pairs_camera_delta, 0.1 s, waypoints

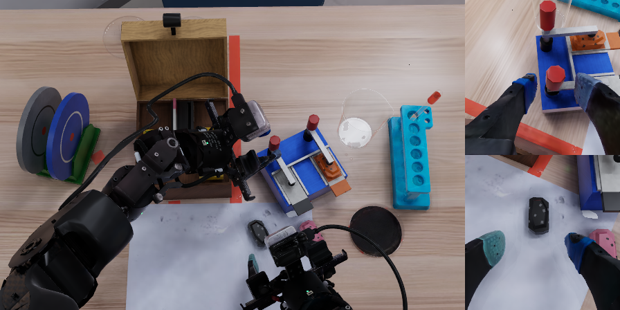R 60 144 866, -35 -40 85, 89 -43 16, 56. L 61 -18 870, 80 -10 60, 37 87 -34, 33. Camera 901, 0 -36 -93

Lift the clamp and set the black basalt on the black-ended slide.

R: position x=+0 y=+0 z=+0 rotation rx=-0.3 ry=-0.1 rz=+0.0 grip=+1 | L: position x=-1 y=+0 z=+0 rotation rx=+0.0 ry=+0.5 rz=-0.5 grip=+1
